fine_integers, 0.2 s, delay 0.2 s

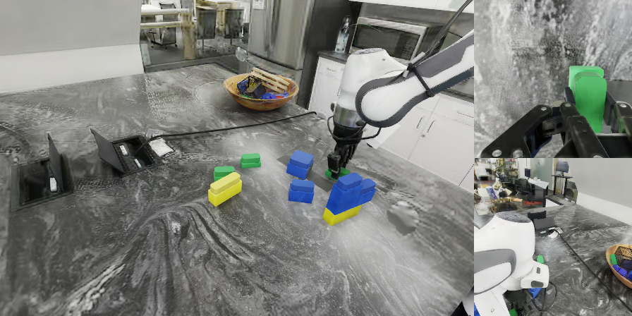R 438 -113 28, -7 0 -100, 22 97 -2, 31. Camera 375 574 499, 43 -70 -57, -84 -55 4
43803,-11307,2814,-3450,-30479,118,3066

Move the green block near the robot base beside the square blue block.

44457,-10527,2073,-3365,-30533,-146,4
